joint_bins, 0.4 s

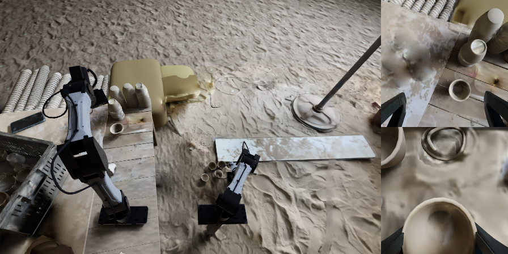R joints -33 201 105 26 -9 -33, 342 -393 48, 38 -4 -92, 3 -100 6, 58. L joints 18 100 102 -59 -7 -11, 417 363 741, 48 28 -83, 50 -87 0, 85. Camera -187 -48 1427, 57 -3 -82, -2 -100 2

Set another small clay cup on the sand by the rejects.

128 128 127 129 128 129 144 128 128 128 128 128 128 224
